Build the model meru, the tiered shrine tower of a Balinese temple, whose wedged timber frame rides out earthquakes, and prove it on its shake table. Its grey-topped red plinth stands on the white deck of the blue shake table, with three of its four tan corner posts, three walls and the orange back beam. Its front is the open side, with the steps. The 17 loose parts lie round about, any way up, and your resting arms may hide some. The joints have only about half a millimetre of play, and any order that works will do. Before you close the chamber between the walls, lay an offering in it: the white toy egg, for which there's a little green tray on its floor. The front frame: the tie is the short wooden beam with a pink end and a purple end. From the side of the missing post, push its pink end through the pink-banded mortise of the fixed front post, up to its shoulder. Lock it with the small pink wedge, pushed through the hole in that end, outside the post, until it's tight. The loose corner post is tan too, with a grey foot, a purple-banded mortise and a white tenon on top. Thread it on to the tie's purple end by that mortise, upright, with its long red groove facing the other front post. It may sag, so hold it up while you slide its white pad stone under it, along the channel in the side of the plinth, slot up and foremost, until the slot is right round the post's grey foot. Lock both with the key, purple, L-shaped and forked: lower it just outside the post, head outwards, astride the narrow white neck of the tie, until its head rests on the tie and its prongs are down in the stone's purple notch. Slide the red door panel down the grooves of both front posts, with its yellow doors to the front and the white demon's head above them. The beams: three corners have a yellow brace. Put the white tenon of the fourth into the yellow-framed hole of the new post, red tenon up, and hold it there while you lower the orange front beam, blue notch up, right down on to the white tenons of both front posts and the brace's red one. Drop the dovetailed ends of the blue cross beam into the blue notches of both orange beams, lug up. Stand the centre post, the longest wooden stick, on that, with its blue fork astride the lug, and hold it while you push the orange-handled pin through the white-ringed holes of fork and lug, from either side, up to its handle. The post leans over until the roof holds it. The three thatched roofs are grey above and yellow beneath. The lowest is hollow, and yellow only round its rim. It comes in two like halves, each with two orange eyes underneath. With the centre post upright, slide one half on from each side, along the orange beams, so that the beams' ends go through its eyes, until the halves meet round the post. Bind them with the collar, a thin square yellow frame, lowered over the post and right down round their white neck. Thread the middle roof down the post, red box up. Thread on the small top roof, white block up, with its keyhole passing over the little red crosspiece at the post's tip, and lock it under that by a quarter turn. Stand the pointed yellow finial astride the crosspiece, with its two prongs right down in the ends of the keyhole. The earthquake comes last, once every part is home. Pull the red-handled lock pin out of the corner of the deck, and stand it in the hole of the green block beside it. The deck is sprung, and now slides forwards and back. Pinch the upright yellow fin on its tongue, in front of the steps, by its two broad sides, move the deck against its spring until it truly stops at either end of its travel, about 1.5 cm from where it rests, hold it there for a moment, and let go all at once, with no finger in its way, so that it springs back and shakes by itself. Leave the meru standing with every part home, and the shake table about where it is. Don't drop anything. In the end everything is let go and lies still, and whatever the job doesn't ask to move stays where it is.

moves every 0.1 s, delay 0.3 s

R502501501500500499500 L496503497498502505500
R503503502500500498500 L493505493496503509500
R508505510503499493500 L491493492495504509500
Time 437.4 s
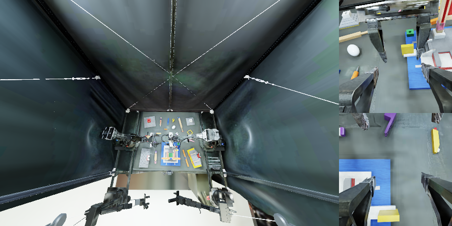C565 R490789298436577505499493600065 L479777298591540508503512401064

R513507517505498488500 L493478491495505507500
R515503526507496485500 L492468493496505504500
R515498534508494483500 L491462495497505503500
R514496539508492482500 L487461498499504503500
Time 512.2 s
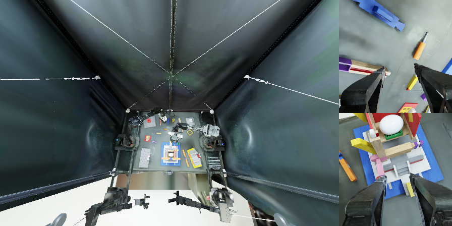C565 R513769286480570432404502529032 L483796354514593465560464429043

R501500507 L488499524513468512500
R500500506 L489498525514468510500
R500500504 L489497525514468509500
R500500502 L489496523513473507500
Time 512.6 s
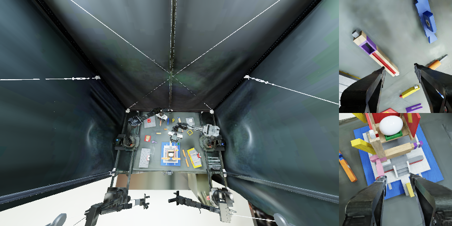C565 R513769287480570432404502530032 L478799361507598480590485459043

L490495520513478505500
L494493514509487503500
L497493508506495501500
L500493504504500500500
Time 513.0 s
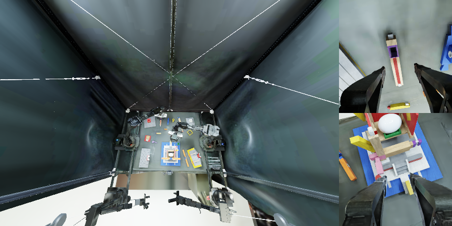C565 R513769288480570431405502530032 L474800368500600493600499493043

L500493504503500499500
L501492504503500499500
L501492505503500499500
L501494503
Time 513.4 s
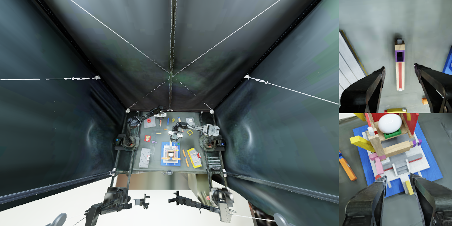C565 R513769288480570431405502530032 L473800369499600496600501497043

L501496502
L501498501
L501498501
hold
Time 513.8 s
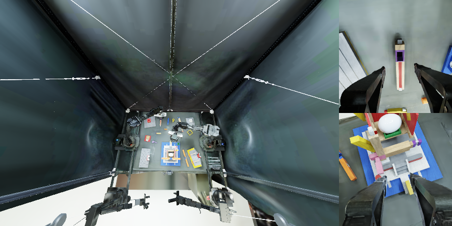C565 R513769288480570431405502530032 L473799370499600498600501497043

hold
L502504502501500499500
L504507503502500498500
L503513502
L500518499
L498519497
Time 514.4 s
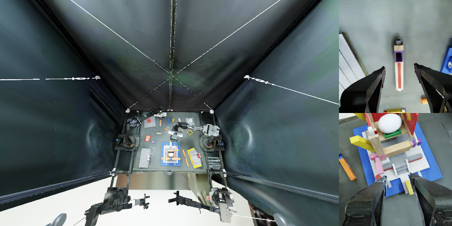C565 R513769288480570431405502530032 L474799371501600500600499497043

L497520497
L496521496498501503500
L495521496498501503500
L494521496498500503500
